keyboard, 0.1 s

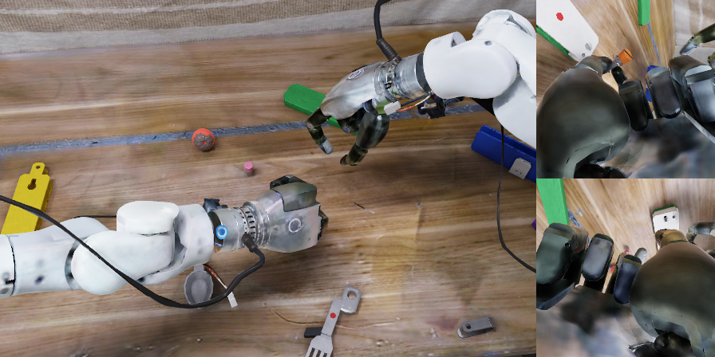R 102 704 534, -10 98 -20, 62 -9 -78, 21, tips -9 -143 243, -8 -172 243, 5 -144 145, 30 -140 147, 46 -147 132. L 46 775 472, 9 68 73, 95 -27 14, 4, tips -40 157 228, -40 170 226, -22 150 141, 1 149 140, 15 160 128. Camera 881, 0 82 57, 100 0 0

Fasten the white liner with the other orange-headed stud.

R> a12 r3 s1 k2 q1 z4 L> a7 r2 w1 i2 e2 j1 x4
